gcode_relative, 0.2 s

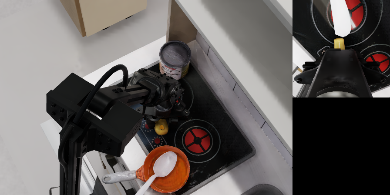R 241 121 13, -1 0 -100, 83 -55 0, 26. Camera 39 -165 873, 21 37 -91, 87 -50 0

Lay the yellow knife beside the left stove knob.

G91 G1 X-5.1 Y2.1 Z9.3 A-0.3 B0.7 C4.9 S0.0
